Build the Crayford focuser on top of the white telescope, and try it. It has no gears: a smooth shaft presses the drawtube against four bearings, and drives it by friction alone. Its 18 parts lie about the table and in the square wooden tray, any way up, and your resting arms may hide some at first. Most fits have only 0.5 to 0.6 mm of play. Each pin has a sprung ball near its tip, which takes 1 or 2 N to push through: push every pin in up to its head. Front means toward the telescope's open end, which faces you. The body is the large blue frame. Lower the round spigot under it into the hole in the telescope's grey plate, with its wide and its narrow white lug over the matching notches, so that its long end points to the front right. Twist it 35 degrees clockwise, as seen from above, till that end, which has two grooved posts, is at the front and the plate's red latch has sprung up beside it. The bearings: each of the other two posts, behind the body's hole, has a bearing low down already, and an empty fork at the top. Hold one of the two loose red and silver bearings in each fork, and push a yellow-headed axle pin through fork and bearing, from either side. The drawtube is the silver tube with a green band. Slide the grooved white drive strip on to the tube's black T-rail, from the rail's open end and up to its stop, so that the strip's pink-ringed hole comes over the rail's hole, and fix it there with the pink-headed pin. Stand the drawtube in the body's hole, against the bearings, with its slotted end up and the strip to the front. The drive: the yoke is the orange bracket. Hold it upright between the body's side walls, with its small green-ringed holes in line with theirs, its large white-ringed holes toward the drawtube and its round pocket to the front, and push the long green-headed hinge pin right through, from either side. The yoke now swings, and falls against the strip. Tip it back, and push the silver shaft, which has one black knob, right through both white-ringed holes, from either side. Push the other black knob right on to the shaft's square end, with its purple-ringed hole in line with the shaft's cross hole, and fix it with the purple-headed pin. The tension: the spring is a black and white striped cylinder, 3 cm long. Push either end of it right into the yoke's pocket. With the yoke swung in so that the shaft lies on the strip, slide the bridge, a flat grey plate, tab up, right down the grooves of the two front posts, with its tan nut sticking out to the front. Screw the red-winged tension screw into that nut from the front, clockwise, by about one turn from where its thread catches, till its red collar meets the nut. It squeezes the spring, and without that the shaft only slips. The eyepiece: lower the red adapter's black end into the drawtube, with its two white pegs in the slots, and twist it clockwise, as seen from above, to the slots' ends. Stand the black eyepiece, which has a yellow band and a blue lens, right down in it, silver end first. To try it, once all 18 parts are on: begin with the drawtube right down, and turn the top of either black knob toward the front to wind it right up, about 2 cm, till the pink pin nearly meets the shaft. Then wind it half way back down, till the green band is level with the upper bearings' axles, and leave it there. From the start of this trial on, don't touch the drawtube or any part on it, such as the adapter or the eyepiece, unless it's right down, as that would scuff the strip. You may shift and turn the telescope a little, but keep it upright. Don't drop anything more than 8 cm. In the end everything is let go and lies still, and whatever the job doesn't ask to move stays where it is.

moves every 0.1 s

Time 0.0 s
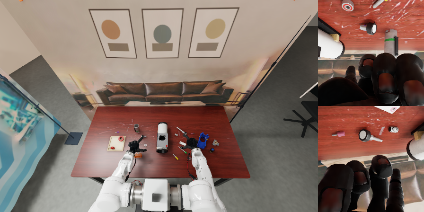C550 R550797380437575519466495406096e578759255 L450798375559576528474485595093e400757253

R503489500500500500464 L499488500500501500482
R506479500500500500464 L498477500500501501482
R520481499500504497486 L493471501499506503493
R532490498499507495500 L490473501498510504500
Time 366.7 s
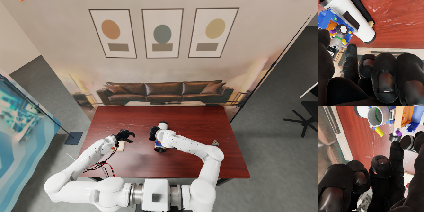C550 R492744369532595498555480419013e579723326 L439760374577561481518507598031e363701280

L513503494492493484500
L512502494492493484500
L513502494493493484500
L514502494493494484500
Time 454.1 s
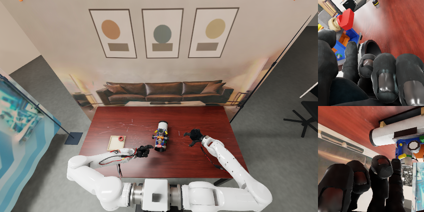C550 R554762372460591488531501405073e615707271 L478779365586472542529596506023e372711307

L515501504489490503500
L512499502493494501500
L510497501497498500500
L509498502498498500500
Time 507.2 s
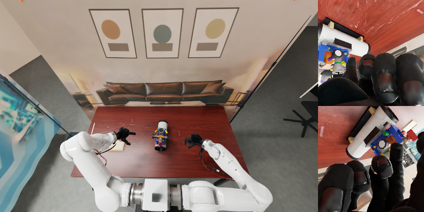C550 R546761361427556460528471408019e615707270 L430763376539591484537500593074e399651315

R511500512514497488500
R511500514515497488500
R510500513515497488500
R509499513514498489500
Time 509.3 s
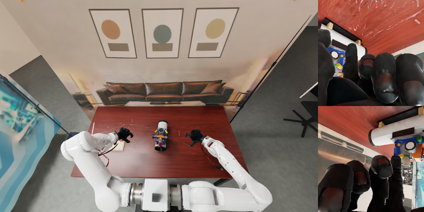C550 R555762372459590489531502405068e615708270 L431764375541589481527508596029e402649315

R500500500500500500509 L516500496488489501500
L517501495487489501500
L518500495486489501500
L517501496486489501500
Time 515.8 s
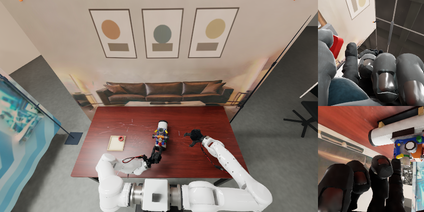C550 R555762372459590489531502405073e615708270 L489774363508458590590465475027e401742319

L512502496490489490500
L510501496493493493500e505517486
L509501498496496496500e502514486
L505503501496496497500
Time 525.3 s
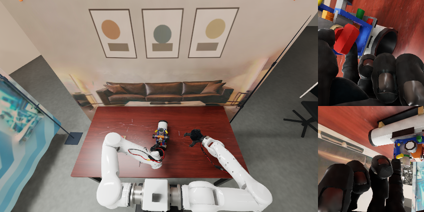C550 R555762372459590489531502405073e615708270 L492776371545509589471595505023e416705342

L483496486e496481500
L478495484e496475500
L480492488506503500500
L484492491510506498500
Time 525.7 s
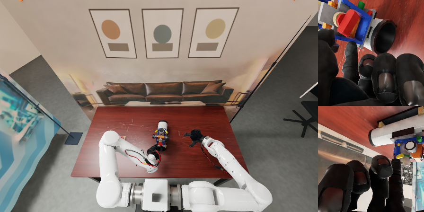C550 R555762372459590489531502405073e615708270 L486773366548504588473596511023e414698342

L485495492513508497500
L486495494514509497500
L486495496515508498500
L488493498516507499500
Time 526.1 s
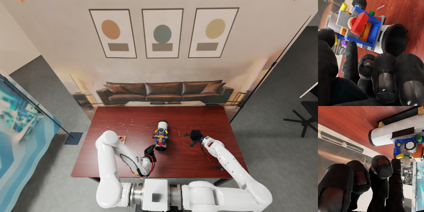C550 R555762372459590489531502405073e615708270 L483769364559481579482591536023e410699340

L487496499516505500500
L487497502515506500500e454539474
L490501502509500501500
L482505504508495501500e449564448
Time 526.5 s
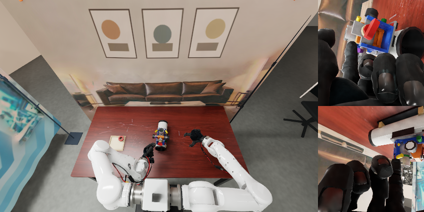C550 R555762372459590489531502405073e615708270 L483764365565464567487582556023e395714331

L484502504512498501500
L490500506516500503500
L496496507517500504500e493525481
L496498507517499505500e494528477
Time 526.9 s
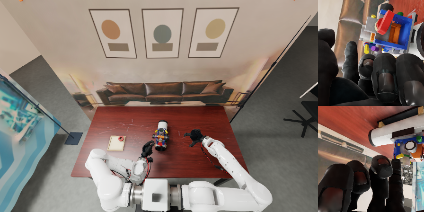C550 R555762372459590489531502405073e615708270 L481761367567450555486565575023e389726321

L496498507517498506500
L497499507516497507500
L499497507516497508500
L501497507515497508500
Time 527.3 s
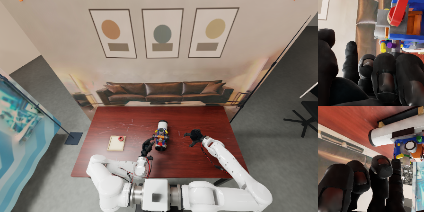C550 R555762372459590489531502405073e615708270 L481757370571444543479542588023e389734315

L501497507515496509500
L503497506515495509500e507525482
L504498505515494509500e508525482
L505501501514494510500
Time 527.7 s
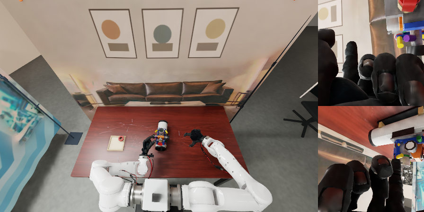C550 R555762372459590489531502405073e615708270 L483754372576444534470516594023e392743309

L507503499513493511500
L507505496513493511500e513525479
L506509494513493511500
L503513493511492511500
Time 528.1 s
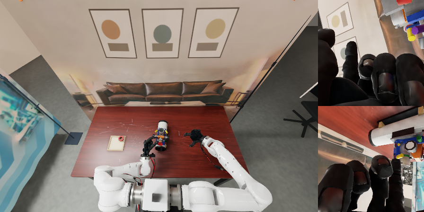C550 R555762372459590489531502405073e615708270 L486754370581449529461490592023e396751303

L503512494511492511500
L502512494511492512500
L501513494511491513500
L500512494511491513500e512516475
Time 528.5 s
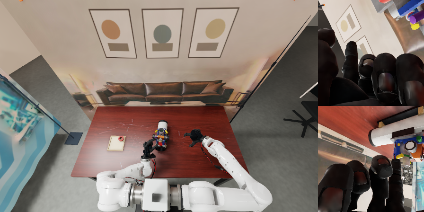C550 R555762372459590489531502405073e615708270 L488757367586458529455466583023e401757295

L500512494510491512500
L500513494509491512500
L501511494510491513500
L500511495510491513500
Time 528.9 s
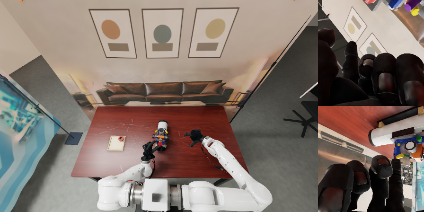C550 R555762372459590489531502405073e615708270 L488760364589469534454445570023e405761288

L499511495509491513500
L499511495509490513500
L500510494509491513500e511507480
L500511495509491513500
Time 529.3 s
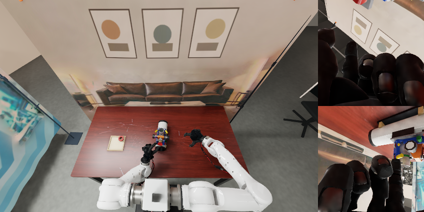C550 R555762372459590489531502405073e615708270 L489764361589480540459427554023e408764282

L499512495509491514500
L500511495509491514500
L500510496509491514500
L500510496509492514500
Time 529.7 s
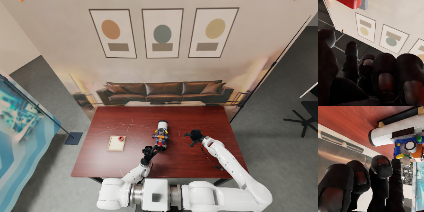C550 R555762372459590489531502405073e615708270 L490767359587492549470413538023e410765278

L500510496509492515500
L500510496509493515500
L501511496509494515500
L501511498510494516500e500500495
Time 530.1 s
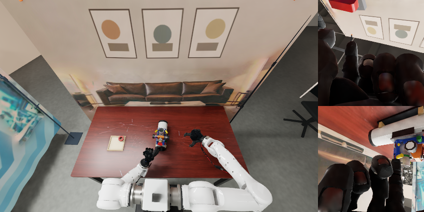C550 R555762372459590489531502405073e615708270 L491771357582502557487403522023e408765278

L502511499510494516500e501501495
L500511503509493514500
L503510503509494515500
L503508506509495516500
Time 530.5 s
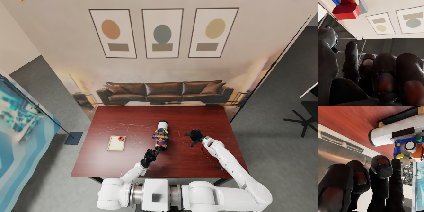C550 R555762372459590489531502405073e615708270 L492775358576510565507401508023e408764277

L503505506509497514500
L501503504506498509500
L501502505503499506500
L502502505503500505500
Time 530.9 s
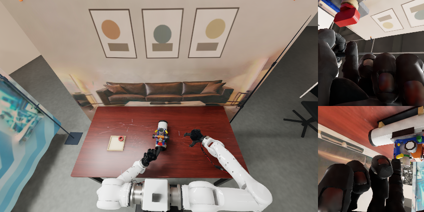C550 R555762372459590489531502405073e615708270 L493776360572514568519402500023e406763280

L502501507503500504500
L502503506502499504500
L502502503501499503500
hold
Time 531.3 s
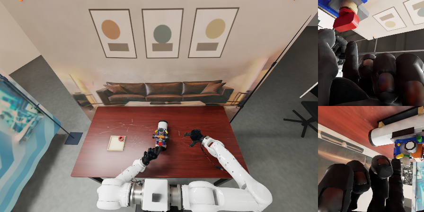C550 R555762372459590489531502405073e615708270 L493776362571515569523403498023e406763282

hold
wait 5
L502501505500501500500
L503501510
L504501512500501500500
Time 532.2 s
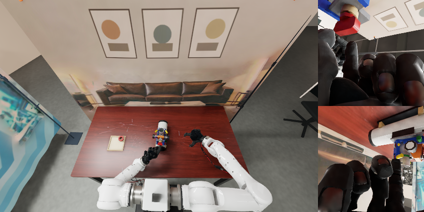C550 R555762372459590489531502405073e615708270 L494777364572515568524403497023e407763283

L504500507
L503500506
L503500506
L503500505
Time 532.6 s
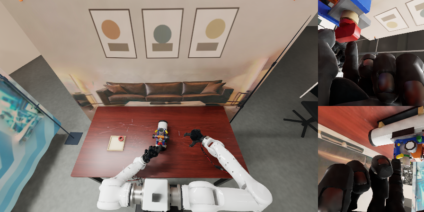C550 R555762372459590489531502405073e615708270 L495777367572515568524403497023e408764286

L503500505
L504500506
L503500506
L502500503
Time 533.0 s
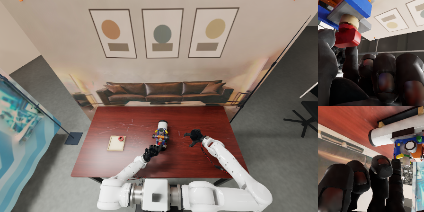C550 R555762372459590489531502405073e615708270 L496777369572515568524403497023e410764287

hold
hold
hold
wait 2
L500500500500501500481
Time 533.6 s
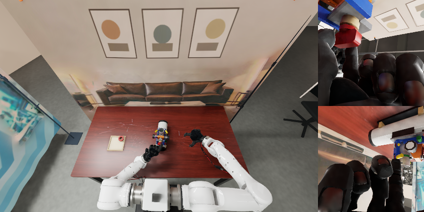C550 R555762372459590489531502405073e615708270 L496777369572515567523403497018e410764287

L500500500500501500481
L500500500500500500495
hold
hold
hold
L500500500500500500507
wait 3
L501501500499498501500
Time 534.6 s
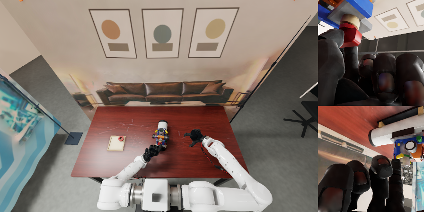C550 R555762372459590489531502405073e615708270 L496777369572515568524403497008e410764287

L501502500498496502500
L500502500499497508500
L499503500500499513500
L498503500501500517500
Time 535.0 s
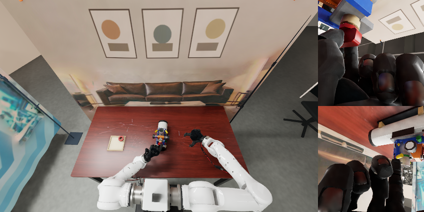C550 R555762372459590489531502405073e615708270 L497777369567524570535406498008e405762286

L498503500502500519500
L498502500501500520500
L497502500501500520500
L497502500502500520500
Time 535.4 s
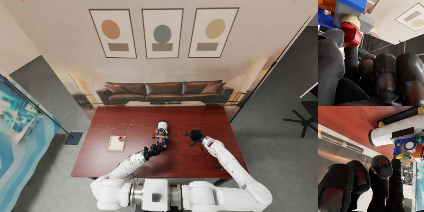C550 R555762372459590489531502405073e615708270 L497778369558539571559420495008e395756288

L497502500502500520500
L497501500501500521500
L497501500501500521500
L497501500502500520500
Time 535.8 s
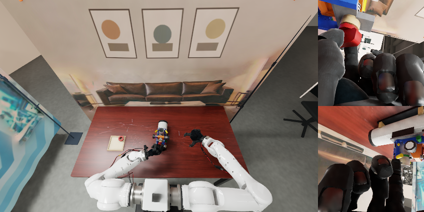C550 R555762372459590489531502405073e615708270 L496779369545552572580440494008e388750290

L497501500502500520500
L497501500502500520500
L497501500502500520500
L497500500502500520500
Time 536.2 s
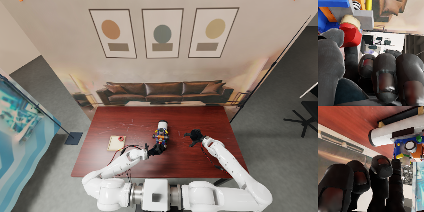C550 R555762372459590489531502405073e615708270 L496779369529561574593464492008e385746293

L497500500503500520500
L498500500503500520500
L498500500502500520500
L499499500502500520500
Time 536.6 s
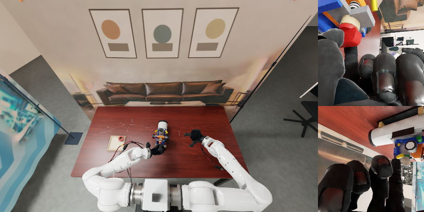C550 R555762372459590489531502405073e615708270 L495779370512564576599492492008e385744298

L499499500502500520500
L500499500502500520500
L500499501502500520500
L500499501502501518500
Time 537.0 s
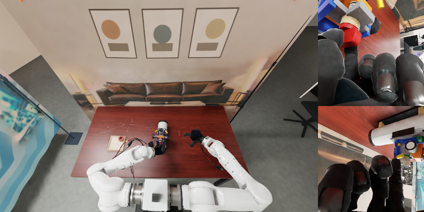C550 R555762372459590489531502405073e615708270 L494779370494562578598520492008e390744305

L500499501502501516500
L500499501502500513500
L501499500502500511500e510493520
L501499500501500506500e505493514
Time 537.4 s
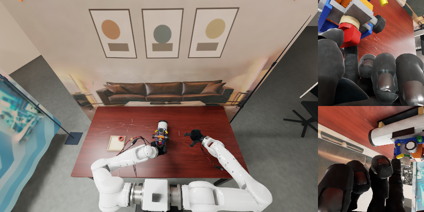C550 R555762372459590489531502405073e615708270 L494779370483559579593536493008e394743312

L501499501501501503500
hold
hold
hold
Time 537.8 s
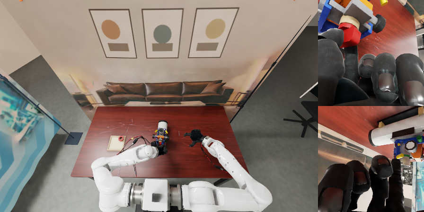C550 R555762372459590489531502405073e615708270 L494779370483559579592537492008e395742313

hold
L500499500500500500521
L500499500500500500521
L500500500500500500511
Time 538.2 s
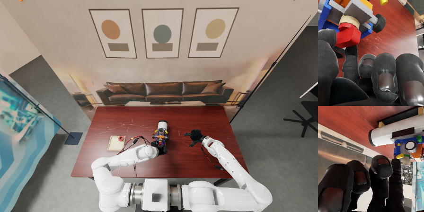C550 R555762372459590489531502405073e615708270 L494779370483558579592538492022e395742313

hold
hold
hold
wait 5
L500499493500500500540
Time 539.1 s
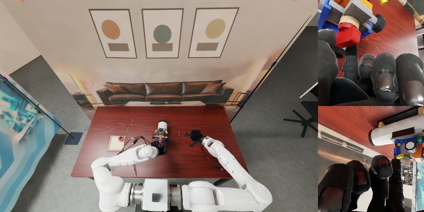C550 R555762372459590489531502405073e615708270 L494779369483558579592538492033e394742313

L500497486500500500540
L496497479500501500522
L491497478500500500505e486492493
L479502489499495497500e478489486
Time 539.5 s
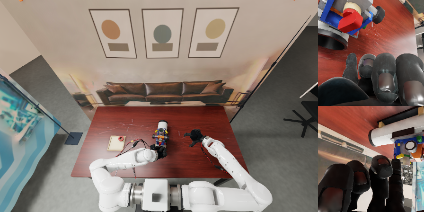C550 R555762372459590489531502405073e615708270 L492778362484559579593536493064e391741310

L471505500499491494500
L466508507499486491500
L468509506498484489500
L469510505497484489500e482493475
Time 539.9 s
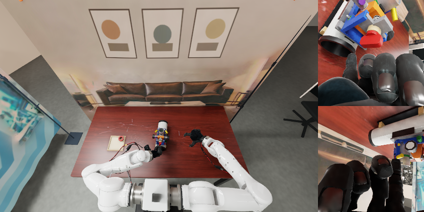C550 R555762372459590489531502405073e615708270 L482780365479563574597522510064e383739301

L470510505497484490500e484492478
L470509507498484490500
L471509507498483489500
L470510507498483490500
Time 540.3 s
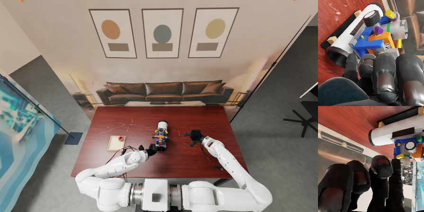C550 R555762372459590489531502405073e615708270 L471782368473569567595506531064e378737293

L471510506497484490500
L471509507497484489500
L471509508498484489500
L471509507498484490500
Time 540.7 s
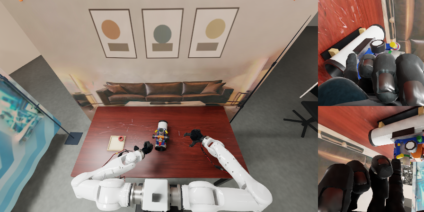C550 R555762372459590489531502405073e615708270 L461785372472576558585492551064e375735287

L472510507498484490500
L473509507498484490500
L473509507498484490500
L473508508498484489500
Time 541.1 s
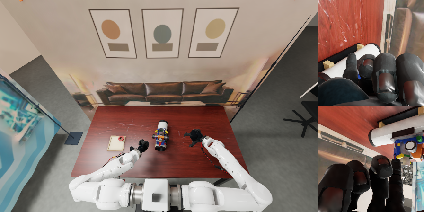C550 R555762372459590489531502405073e615708270 L452787375473582550570481569064e374735283

L473509508498484489500
L472509508498484490500
L473508507498484489500
L474507508498484489500
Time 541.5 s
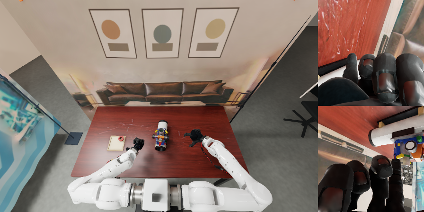C550 R555762372459590489531502405073e615708270 L442790379477588541548474583064e373735281

L474508508498484489500
L474508509498484489500
L475508508498484489500
L475508508498484489500
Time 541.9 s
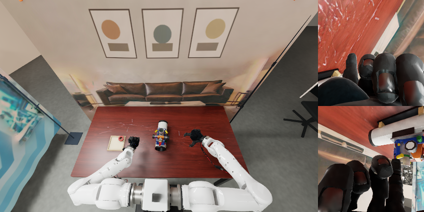C550 R555762372459590489531502405073e615708270 L433793382482592535527471592064e374736279

L475508508498484489500
L475507509498484489500
L476507509499484489500
L476507509499484489500
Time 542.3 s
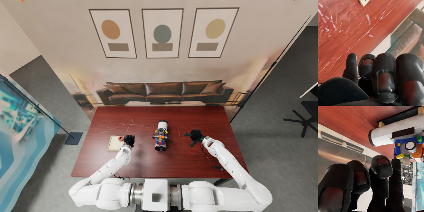C550 R555762372459590489531502405073e615708270 L423796386491595528498471596064e376739278

L476508508498484488500
L476507509498484488500
L475507510499484489500
L475508509499484489500e512515497
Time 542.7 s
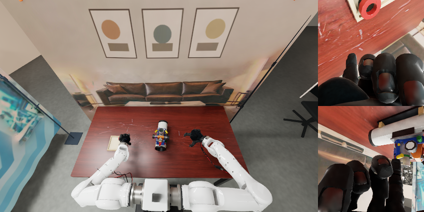C550 R555762372459590489531502405073e615708270 L413799390501597525472476593064e379743277

L476508509498484488500e512515498
L477509508498483487500
L476509509499483488500
L476508510499484489500
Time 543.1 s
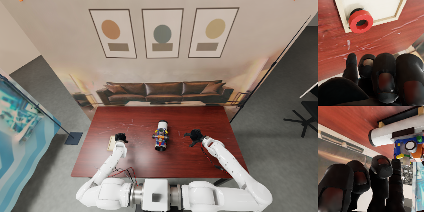C550 R555762372459590489531502405073e615708270 L404803393512596523449486585064e383748277

L476508510498484489500
L485504507499490493500
L488503506500492494500
L488505506500491493500
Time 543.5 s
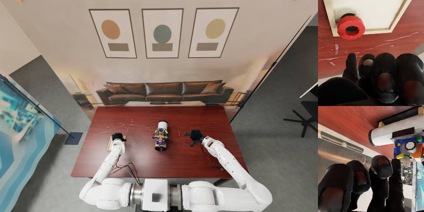C550 R555762372459590489531502405073e615708270 L398805396519595524435494576064e386750279

L486504506500490493500
L492502504500494496500
L494502503500497498500
L494504503500498498500
